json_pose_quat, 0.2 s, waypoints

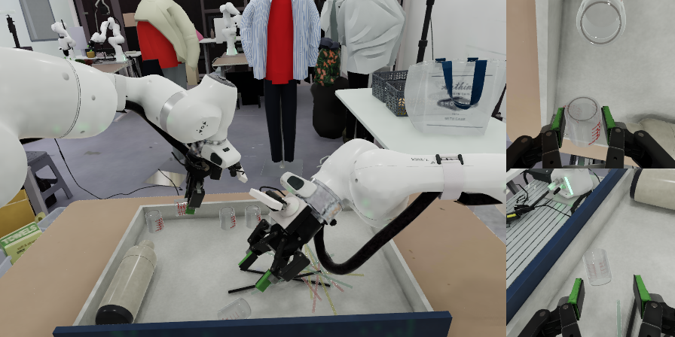R 389 -10 84, -43 72 -55, 85 52 1, 55. L 646 159 90, 5 36 -93, -96 -23 -14, 42. Camera -97 -48 556, 89 4 -45, 1 -100 -7
{"right": {"position": [0.389, -0.010, 0.084], "rotation": [0.412, -0.430, -0.768, -0.236], "gripper": 0.055}, "left": {"position": [0.646, 0.159, 0.090], "rotation": [0.159, -0.778, 0.601, 0.091], "gripper": 0.042}}

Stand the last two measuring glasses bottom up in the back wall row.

{"right": {"position": [0.380, 0.000, 0.084], "rotation": [0.415, -0.410, -0.783, -0.217]}, "left": {"gripper": 0.002}}
